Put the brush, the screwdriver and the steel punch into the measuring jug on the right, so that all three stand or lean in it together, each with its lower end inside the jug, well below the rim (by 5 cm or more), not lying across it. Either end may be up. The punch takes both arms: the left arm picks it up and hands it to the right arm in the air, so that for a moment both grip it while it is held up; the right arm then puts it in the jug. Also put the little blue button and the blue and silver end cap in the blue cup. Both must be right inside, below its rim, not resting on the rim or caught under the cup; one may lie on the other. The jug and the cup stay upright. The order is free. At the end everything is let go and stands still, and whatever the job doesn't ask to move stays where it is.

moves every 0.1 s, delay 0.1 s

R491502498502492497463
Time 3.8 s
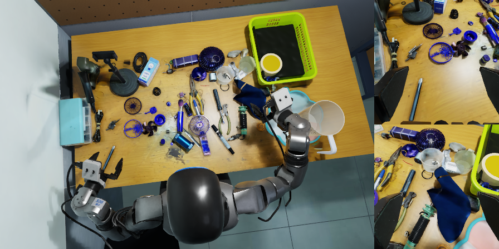C581 R564691304460559570587501549082e581681236 L434695255523557579597496475082e443694194

R481505495504485494463
R474507494506479492477
R471506495507478492495
R471506495508478492500
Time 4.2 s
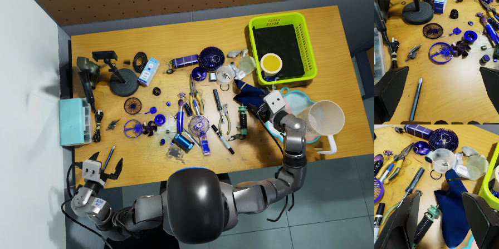C581 R556693302450559563575493566045e581681234 L434695255523557579597496475082e443694194

R471506495508478491500
R473507495508479491500
R473508495508479491500
R473507496509479490500
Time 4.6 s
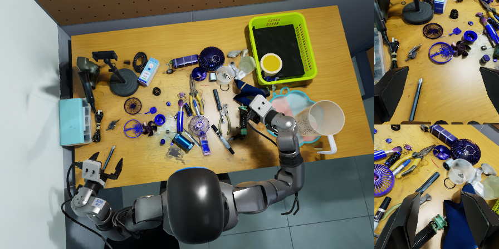C581 R546695300440559554555481581045e581681234 L434695255523557579597496475082e443694194

R473506496509479490500
R474507496509479490500
R475508496509479490500
R476508496509480489500
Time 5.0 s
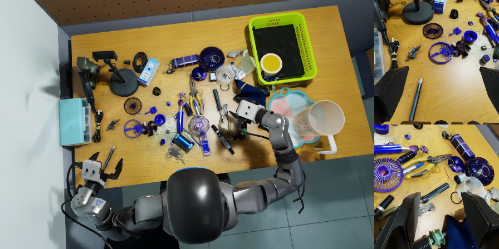C581 R537698299433560544530467590045e581681237 L434695255523557579597496475082e443694194

R476508496509480489500
R477509495509481488500
R477509495509481488500
R477509495509481488500
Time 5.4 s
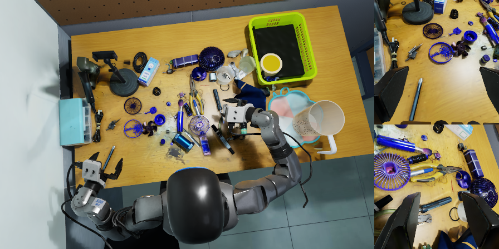C581 R528700297432565535503455589045e579681241 L434695255523557579597496475082e443694194

R476509495509481488500
R477510495509482488500
R476510495509482487500
R476510494509482487500
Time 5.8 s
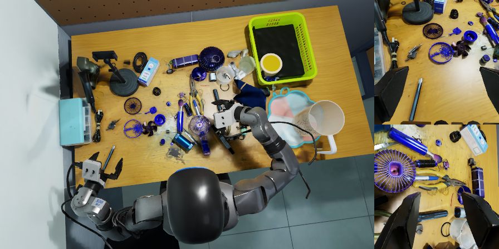C581 R520703296435571527476447581045e576680247 L434695255523557579597496475082e443694194

R476511494509482487500
R477511494509483487500
R476511494510483486500
R476511493510483485500
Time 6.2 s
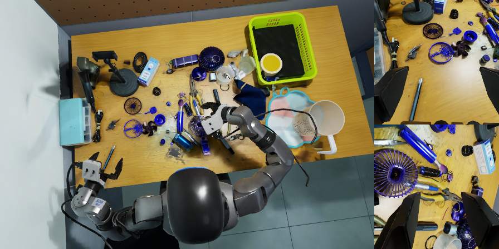C581 R511706294441578522451444567045e572680253 L434695255523557579597496475082e443694194

R476510493511483485500
R476510492511484485500
R476510492511484485500
R476510492511485485500
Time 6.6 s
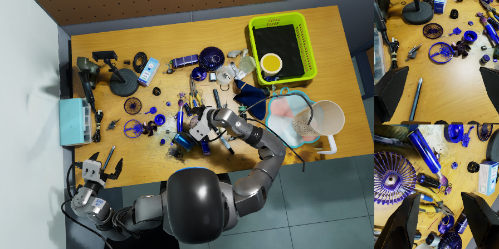C581 R503709291451585521429447547045e565680259 L434695255523557579597496475082e443694194

R477510493511486484500
R479511494511487483500
R480510495512488483500
R483511495511488483500
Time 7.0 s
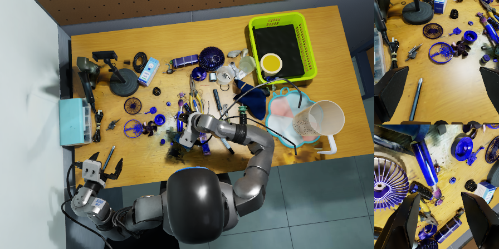C581 R494713287464590524413458526045e556679265 L434695255523557579597496475082e443694194

R487510497512489483500e474488513
R493515499511491484500e479488510
R497520500510492486500
R499518501507495490500
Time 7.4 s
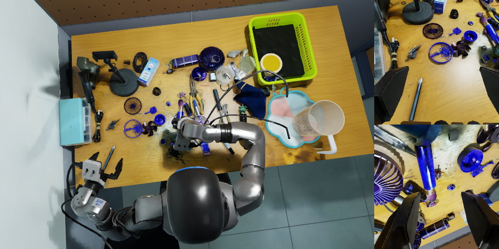C581 R492719286478593531404474511045e548676268 L434695255523557579597496475082e443694194

R498513503506496494500
R498510503504497496500
R497508502504497497500
R497507502503497498500e494495503
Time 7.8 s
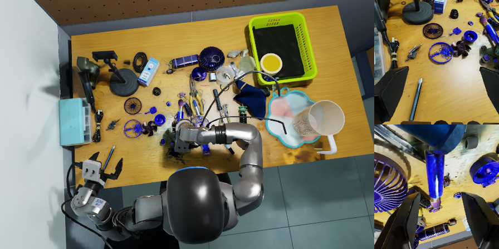C581 R492724286484593534402481506045e546677269 L434695255523557579597496475082e443694194

R496506501503497499500e495495503
R497507501
R497508500501499499500
R496505500
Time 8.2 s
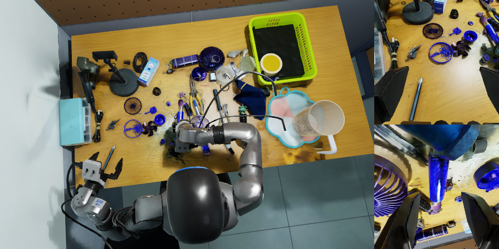C581 R492727287485592536402483504045e545677269 L434695255523557579597496475082e443694194

R497502500
R497499501
R496498501
R496497501
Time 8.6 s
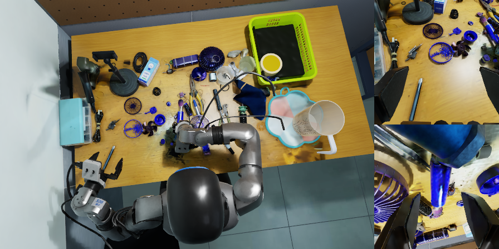C581 R492728286486592535401484503045e544677269 L434695255523557579597496475082e443694194

R496497501
R496497501
R496497501
R496497501
R497498501
R497498501
R498498501
R498498501
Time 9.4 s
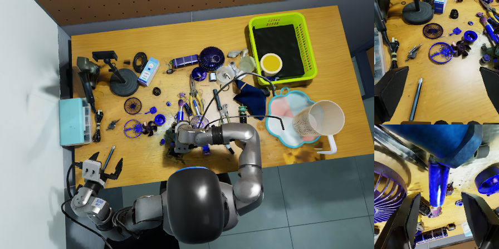C581 R491727287485592536401483503045e544678268 L434695255523557579597496475082e443694194

R499498501
R499498501
R499499501
R499499501
R499499501
R499499501
R499499501
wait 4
R499508500e497504499
R498525500500501500500e494512495
R499532499e493515493
R501522501e496510495
R503508502
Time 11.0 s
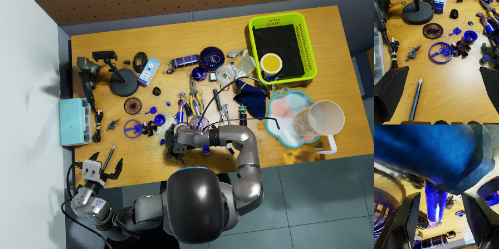C581 R490735286485592536402482504045e542680267 L434695255523557579597496475082e443694194

R502503500
R502503498
R502503498
R502503498
R502503498
R502503498
R502503498
R502503498
R502502498
R502502498499500499460
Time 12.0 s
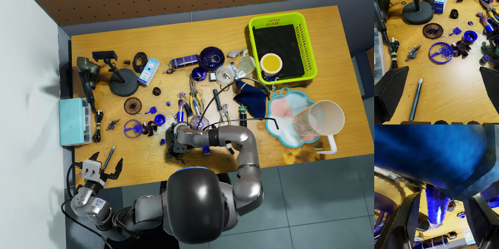C581 R490735287485592537402482504045e542681267 L434695255523557579597496475082e443694194

R501502498499500499460
R500501499499500500470
R500501499499500500476
R500501499499500500476
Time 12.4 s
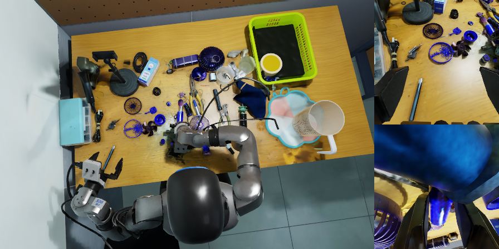C581 R491735287486592537402483504025e542680267 L434695255523557579597496475082e443694194

R500501499499500500476
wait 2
R500480499
R500459499500501501490
R503452503502505507490
R506458507505509513490
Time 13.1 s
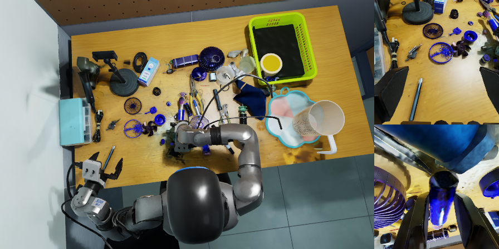C581 R492726288485591539402482505025e545677268 L434695255523557579597496475082e443694194

R512464513506512516490
R514464517508512518490
R515463519509513519490
R516464520510513519490
